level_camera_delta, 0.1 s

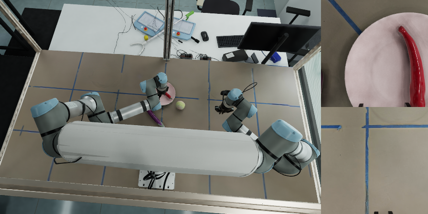R 464 1436 538, 0 100 0, 100 0 -8, 17. L 23 1557 720, 0 100 0, 71 0 70, 60. Camera 1645, 1 93 37, 100 -1 0

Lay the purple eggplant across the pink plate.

R500500500500500500501 L461499399500506500501
